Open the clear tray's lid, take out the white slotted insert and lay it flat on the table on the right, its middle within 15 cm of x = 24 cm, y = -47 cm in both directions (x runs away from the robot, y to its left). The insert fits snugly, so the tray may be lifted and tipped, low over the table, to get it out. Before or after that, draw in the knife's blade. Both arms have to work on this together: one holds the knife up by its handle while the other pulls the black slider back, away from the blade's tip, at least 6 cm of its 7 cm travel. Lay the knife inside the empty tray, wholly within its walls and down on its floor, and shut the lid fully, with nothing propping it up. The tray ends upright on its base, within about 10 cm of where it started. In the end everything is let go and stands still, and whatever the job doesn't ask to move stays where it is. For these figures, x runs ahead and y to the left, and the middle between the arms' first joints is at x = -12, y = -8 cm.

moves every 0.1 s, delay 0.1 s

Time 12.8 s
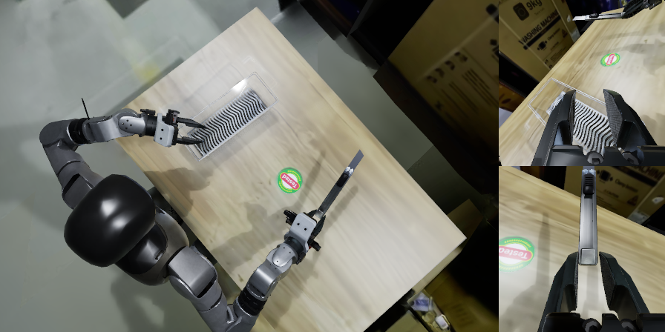C581 R546733260563541566577468445021e491719195 L475715306593537491476540412029e388709304

R487483526498480488490 L509496508511504503500
R486484526499480488490 L509497509511503503500
R485484526499480487490 L508498509511503503500
R484484526499480487490 L508497510511503503500
R482484526499479487490 L508497510511502503500
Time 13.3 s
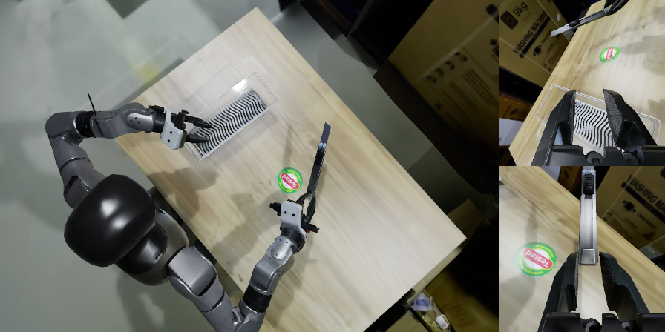C581 R539730271545538581585455473021e496715195 L479715306589543488465551422029e393706308

R481485525500479488490 L509496510512502503500
R480486525499479488490 L508496511512502503500
R479486524499480488490 L507496512512502504500
R478486524499480488490 L507496513512501503500
R478487524499479489490 L507495513512501503500
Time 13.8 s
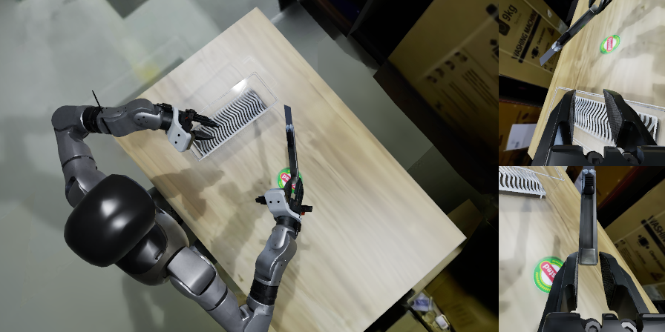C581 R529727281523537590582443503021e502711198 L482715308586551490456560434029e398703312

R478488524499479489490 L507495514512500503500
R478489523499479489490 L507494514512500503500
R479490521499481490490 L506494514512499502500
R483491518499484491490 L505494514510499502500
R487491515500487492490 L504493513509499501500
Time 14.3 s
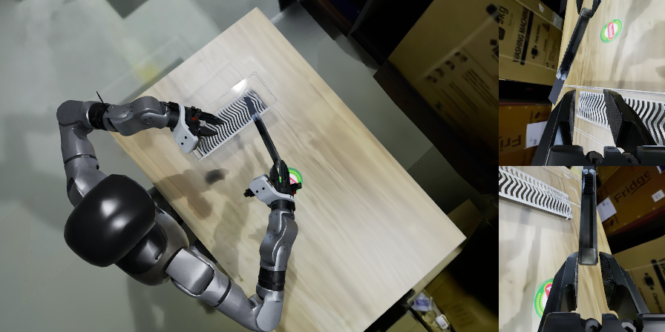C581 R518724291499540592569434530021e508709204 L484715310582557495449567446029e402700314

R493492510501492494490 L503493511506499500500
R495491509502493495490 L503492510506499499500
R496490509502494495490 L504491510506498499500
R496489509502494494490 L504490511506498499500
R497490508502494495490 L503491510505498499500
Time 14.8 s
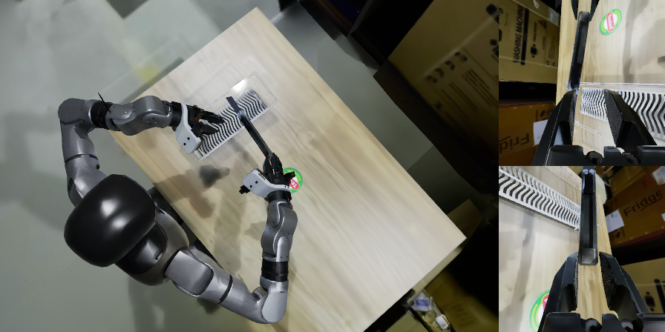C581 R513724295489543590561432540021e511708208 L485716311580560498446569451029e403699314

R498490507502495495490 L503491510504498498500
R499489507503496496490 L503490509504498498500
R499489507503496496490 L503490509504498498500
R500488507503496496490 L504490509504498498500
R500488507504497496490 L504490509504498498500
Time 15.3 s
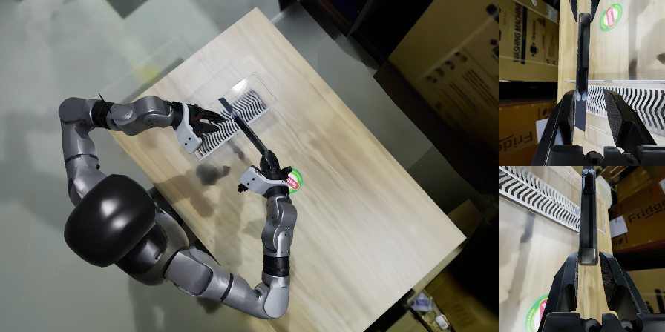C581 R511724297484545588556431546021e512708211 L485716312579562500445570454029e404698315

R501489505504498497490 L503490509503498498500
R502489505504499498490 L502490509503498498500
R502488505504499498490 L502490508502498497500
R502488505504500498490 L503489508502498497500
R503488504504500498490 L503489508502498497500
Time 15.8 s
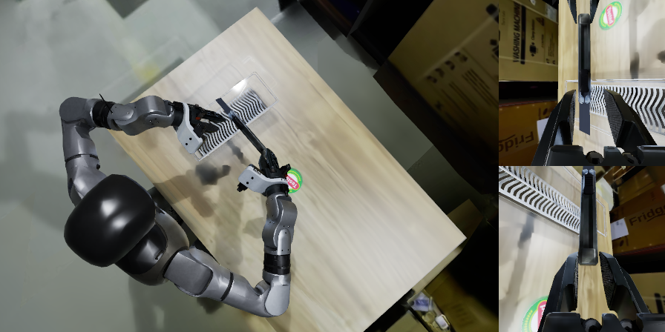C581 R511725297483546587554430547021e512708212 L485716312578562500445570455029e404698315

R503488504505500498490 L503489508502498497500
R503488504505500498490 L503489507502498497500
R503488504505500498490 L503489507503498497500
R503488504505500498490 L502489508502498497500
R503488504504500498490 L503489508502498497500
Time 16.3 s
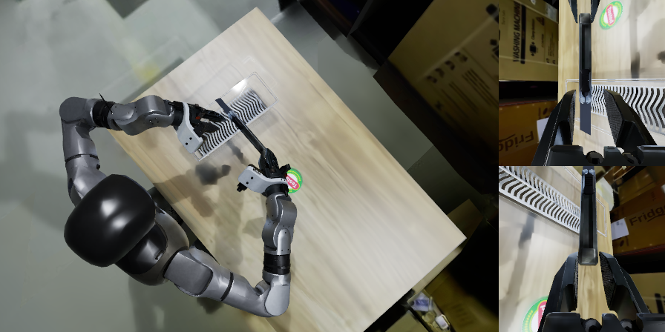C581 R510725297483546587554430548021e512708212 L485716313578562500445570454029e405698315

R503488504505500498490 L503489508502498497500
R503488504505500498490 L502490508502498497500
R503488504505500498490 L502490508502498497500
R503488504504500498490 L502490507502498497500
R503488504504500498490 L502489508502498497500
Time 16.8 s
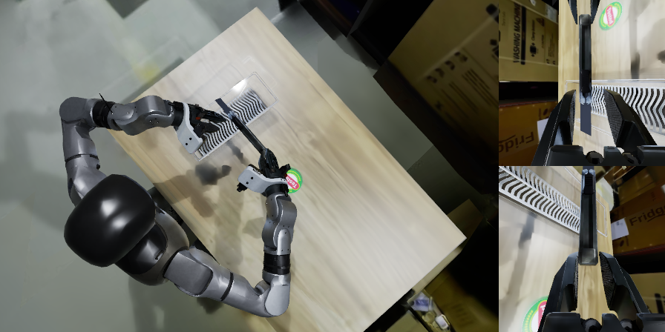C581 R510725297483546587554430547021e512708212 L485716312578562500445570455029e405698315

R503489504504500498490 L502490509502498497500
R503490503504500498490 L502490509502497497500
R503490503504500498490 L502490509502497497500
R503490503504500499490 L502490509502497497500
R504491503503501499490 L502489508502498497500
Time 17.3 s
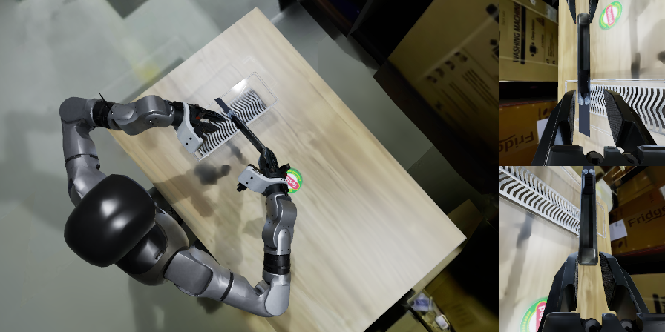C581 R510724298483545587553430547021e512708212 L485716312578562500445570455029e404698315

R504491503503501499490 L502489508502498497500
R503491503503500499490 L502489508502498497500
R503491503503500499490 L502489509502497497500
R502491503503500499490 L502489509502497497500
R502490503503500498490 L502491507502498498500
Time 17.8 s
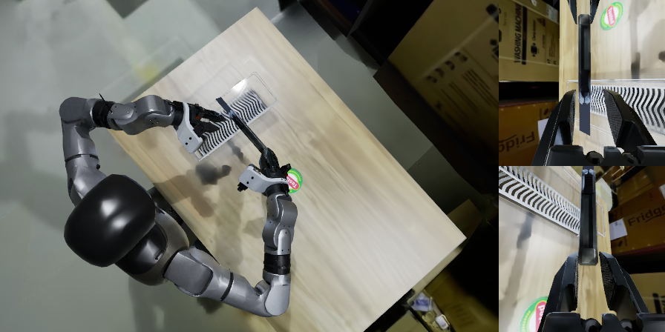C581 R511724298483545588554430547021e512708212 L485716313579562500445570455029e404698315

R502490503503500498490 L502492506502498498500
R502491503503500499490 L502493506502498498500
R502491503503500499490 L501493506
R502491503503500499490 L502493506
R502491503503500498490 L502493505
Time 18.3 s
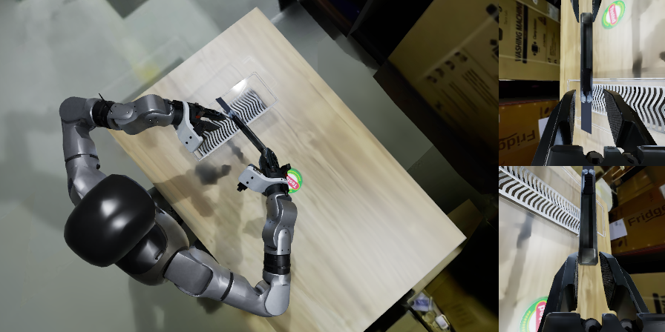C581 R511724298483545588554430547021e512708212 L485715313579561501446571454029e405698315

R502491503503500499490 L509498507
R502491503503500499490 L515503509
R502490503503500499490 L516504510502499499500
R503491503503500498490 L513503510
R502491503503500499490 L511501509503499498500
R502491503503500499490 L511500508502499498500
